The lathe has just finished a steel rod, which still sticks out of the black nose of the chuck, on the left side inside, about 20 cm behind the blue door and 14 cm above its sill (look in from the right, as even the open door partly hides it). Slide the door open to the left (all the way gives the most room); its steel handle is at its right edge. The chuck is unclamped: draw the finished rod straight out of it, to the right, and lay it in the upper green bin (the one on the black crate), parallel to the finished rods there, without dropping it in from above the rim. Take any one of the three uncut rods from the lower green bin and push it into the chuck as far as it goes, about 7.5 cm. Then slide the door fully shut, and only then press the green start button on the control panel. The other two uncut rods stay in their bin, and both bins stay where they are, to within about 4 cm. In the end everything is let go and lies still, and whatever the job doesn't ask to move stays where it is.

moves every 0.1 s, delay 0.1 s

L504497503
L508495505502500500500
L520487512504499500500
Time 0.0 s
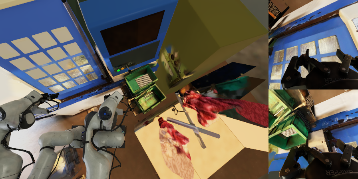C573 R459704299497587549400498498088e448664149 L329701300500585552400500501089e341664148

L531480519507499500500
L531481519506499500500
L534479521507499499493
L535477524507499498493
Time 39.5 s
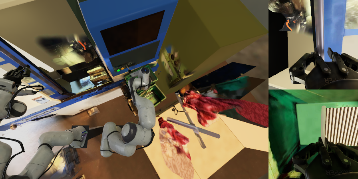C573 R511763339490599496588510547012e504661227 L317645333492534594400499491038e338649164

R486527486497498501490e493495506
R488525490
R487521492
R485519493499498502490
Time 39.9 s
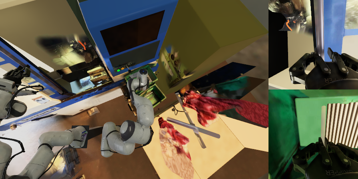C573 R510769337492599494588510547012e503660230 L317645333492534594400499491038e338649164

R485516494499498503490
R485514494499498503490e494496505
R485512494499498503514e492494505
R485510494499498503514
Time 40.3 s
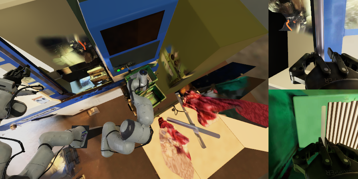C573 R511772337492600494588510546012e502660231 L317645333492534594400499491038e338649164

R484508493498497503514
R485508492498497503505
R484506492498497504500
R483503492499497504500
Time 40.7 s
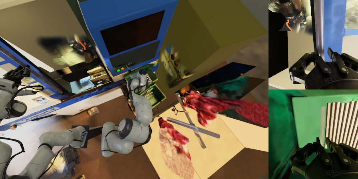C573 R511771337494600494589509546026e500658232 L317645333492534594400499491038e338649164

R487497495498497504500e491493502
R492491498498497503500e490492504
R501481502500496504500
R509473505501496505500
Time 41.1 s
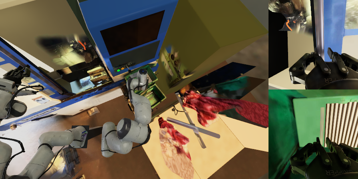C573 R512767338494600495589508546026e498657232 L317645333492534594400499491038e338649164

R515463504505494509500
R518455501508492513500
R519450500510488514500
R520447499511485513500
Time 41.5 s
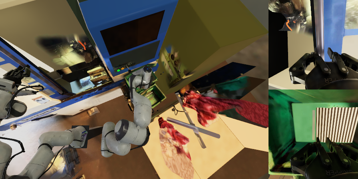C573 R521753341490600502586507550026e496654229 L317645333492534594400499491038e338649164

R518447498510480510500
R515447498509477507500
R514456491507475505500
R515465485505474504500
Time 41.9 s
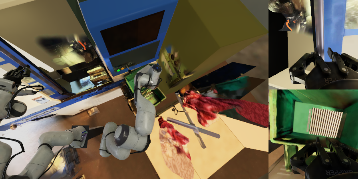C573 R529737341489599508577503564026e497653223 L317645333492534594400499491038e338649164

R518485476503472503500
R522501470502471503500
R525516468501471502506
R526525468501471503506
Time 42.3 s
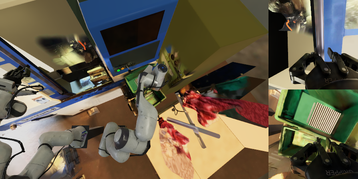C573 R538729334491599507559500581026e497653219 L317645333492534594400499491038e338649164

R515523478502478504506
R511527482502478505500
R509530482501475504500
R507535482501472504500
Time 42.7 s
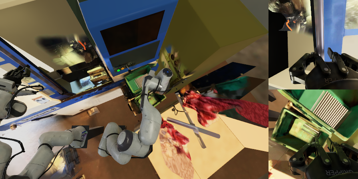C573 R547733327492600504537499593032e501656215 L317645333492534594400499491038e338649164

R505539483501470504500
R503543485501470504500
R500546486501470504500
R499547488501470504500
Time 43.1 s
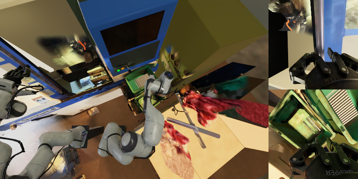C573 R552742322493600501511500599032e506660213 L317645333492534594400499491038e338649164

R498547489501470504500
R499548490502470503500
R499549491502469502500
R499553493503471502500
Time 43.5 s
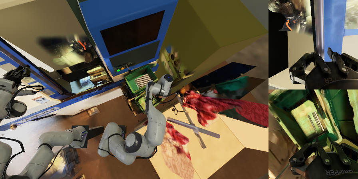C573 R555750318494600497487502599032e509664212 L317645333492534594400499491038e338649164

R497553495503473501500
R495549497503478502500
R493543499503481502500
R492537500503484502500
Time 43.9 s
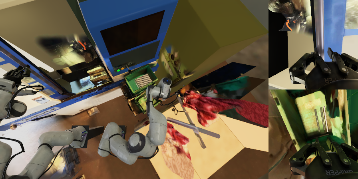C573 R558762315498600496465503594032e513668211 L317645333492534594400499491038e338649164

R491532501503486502500
R489529502503488502500
R488527502503490503500
R488525503503491503500
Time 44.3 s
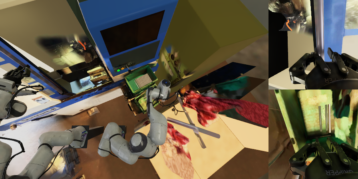C573 R560767315500600496456503590032e514671210 L317645333492534594400499491038e338649164

R488524503503491503500
R487524503503491503500
R487525503503491503500
R486523503503493503500
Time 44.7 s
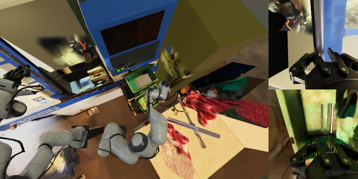C573 R561771314502600497452504587032e515672210 L317645333492534594400499491038e338649164

R485520504503494504500
R484517504502495504500
R484515504502495504500
R484515504502495504500
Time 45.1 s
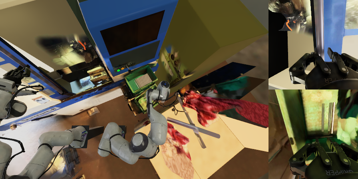C573 R562772314502600497451504587032e516673209 L317645333492534594400499491038e338649164

R484515504502495504500
R484515504502495504500
R484515504502495504500
R484515504502495504500
R486513504502496504500
R490509504503498503500
R495504503502499502500
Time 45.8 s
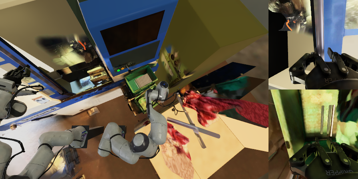C573 R559775314500600497447502585032e517674209 L317645333492534594400499491038e338649164

R498500501
R498497500
R499496499
R499497499
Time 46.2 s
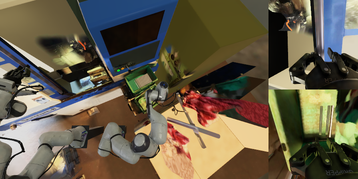C573 R558776315499600498447501585032e518676209 L317645333492534594400499491038e338649164

R499498498
R499498498
R499498498
R499498498
R499498498
R499498498
R499499498
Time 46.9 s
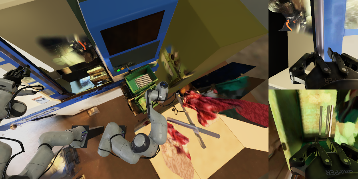C573 R558776315499600499447501585032e517676208 L317645333492534594400499491038e338649164

hold
hold
hold
hold
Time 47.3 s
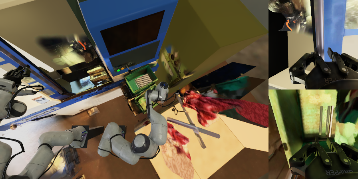C573 R558776315499600499447500585032e517676208 L317645333492534594400499491038e338649164

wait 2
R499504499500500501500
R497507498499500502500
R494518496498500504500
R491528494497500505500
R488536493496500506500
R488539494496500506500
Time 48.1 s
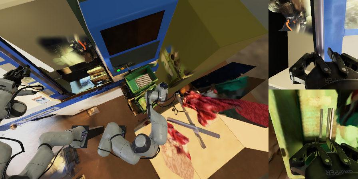C573 R555781313495600497447500585032e519678208 L317645333492534594400499491038e338649164

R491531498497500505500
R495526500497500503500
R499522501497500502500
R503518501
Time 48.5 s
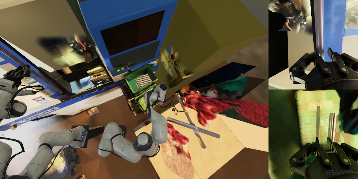C573 R551790311489599494447499584032e521683209 L317645333492534594400499491038e338649164

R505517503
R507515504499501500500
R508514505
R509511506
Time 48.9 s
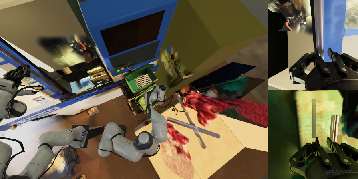C573 R550794310488599493446499584032e522685209 L317645333492534594400499491038e338649164

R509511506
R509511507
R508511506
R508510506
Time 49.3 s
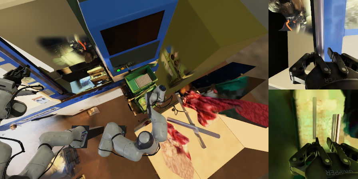C573 R550797310487599493446499584032e523686210 L317645333492534594400499491038e338649164

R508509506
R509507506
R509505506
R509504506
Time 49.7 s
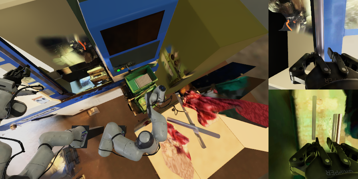C573 R550798310487599493446499584032e523687210 L317645333492534594400499491038e338649164

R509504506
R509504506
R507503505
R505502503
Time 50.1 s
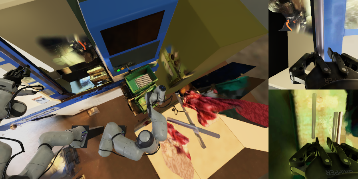C573 R552799311488599493447499585032e523687211 L317645333492534594400499491038e338649164

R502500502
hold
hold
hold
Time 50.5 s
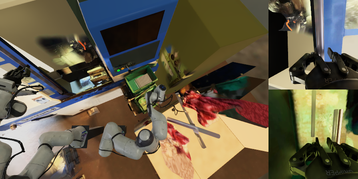C573 R552799312488599493447500585032e523687212 L317645333492534594400499491038e338649164

R500497499
R500494499
R499486497499501500500
R497478495498501499500
R492473487494501497505
R487470476490502496505
R482475466487503494507
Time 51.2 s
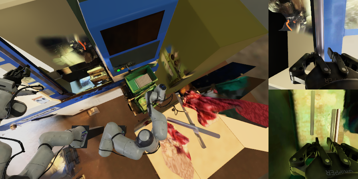C573 R552796313489599492447501585035e522686212 L317645333492534594400499491038e338649164

R477480460487503493500
R478486463489502494500
R481495465491502495500
R484502468492502496500
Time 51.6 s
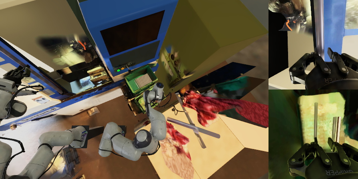C573 R548791307494598483448512585039e520680212 L317645333492534594400499491038e338649164

R488504473494502497500
R492507478495501498500
R495507483496501498500
R496507486497501498500
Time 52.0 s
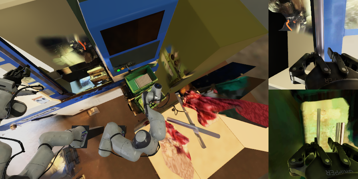C573 R546794303495598480449514585039e519678212 L317645333492534594400499491038e338649164

R496505489498501498500
R495506492498501498500
R494507494
R494508494
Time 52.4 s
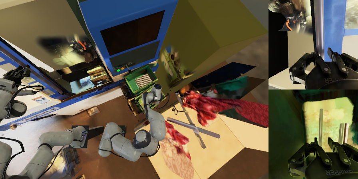C573 R547796301495598479449516584039e519679212 L317645333492534594400499491038e338649164

R494508495
R494507495
R494505495
R494503496
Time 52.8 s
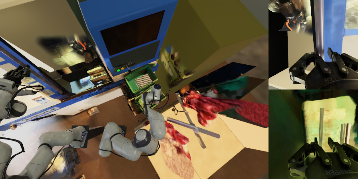C573 R547797301496597478449517584039e519679213 L317645333492534594400499491038e338649164

R494502496
R494502496
R494502496
R494502496
R495501496
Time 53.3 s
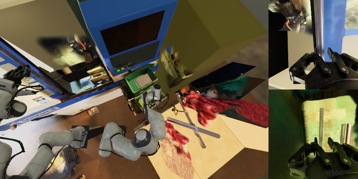C573 R547798301496597478449517584039e519679213 L317645333492534594400499491038e338649164

R497500496
R497500496
R497500496
R497500496
R497500496
R497500496
R497500496
R497500496
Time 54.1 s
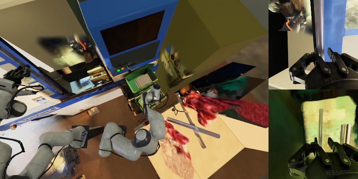C573 R546798301496598478450517585039e519679213 L317645333492534594400499491038e338649164

R497500496
R498500497
R499500497
R500500498
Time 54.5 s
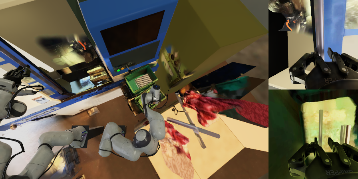C573 R545798301496598478450517585039e519678212 L317645333492534594400499491038e338649164

R500500498
R500500498
R500500498
R500500498
R500500498
R500500498
R500500498
R500500498
R499500499501500501500
R499500501502500501500
R497500503505500503492
R496500506507500504492
R495500508509500506488
R495501509510500507500
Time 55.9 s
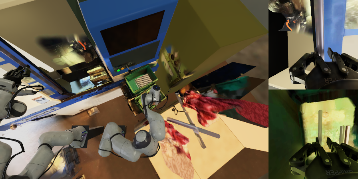C573 R545798301496598482450514586031e519678210 L317645333492534594400499491038e338649164

R495501510510499507494
R495500511510499507500
R495500511508499507500
R496500511506499506500
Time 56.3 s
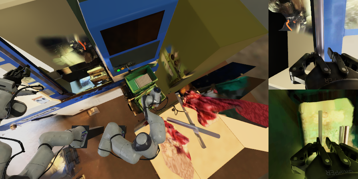C573 R545799301494599488450508586025e519679207 L317645333492534594400499491038e338649164

R496500511505499506500
R496499511504499505500
R496499511504499505500
R496499511504499505500
R496499511504499505500
R496499511504499505500
